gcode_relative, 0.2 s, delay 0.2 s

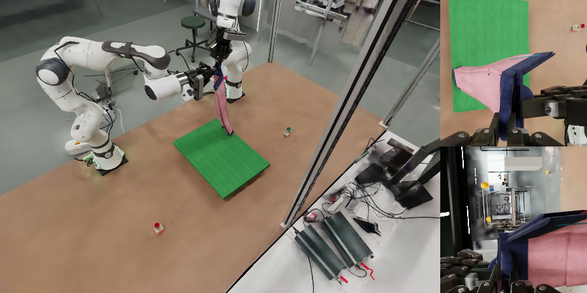R 322 62 565, 2 99 -12, -1 -12 -99, 14. L 309 98 580, 9 -35 -93, -4 -94 35, 12. Camera 1136 -600 1219, -49 43 -76, 65 76 0

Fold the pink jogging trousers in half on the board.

T1 G91 G1 X-0.4 Y-38.9 Z-33.1 A-1.7 B0.0 C0.2 S0.0
T2 G91 G1 X-0.5 Y-38.3 Z-34.3 A-0.5 B0.0 C-0.1 S0.0
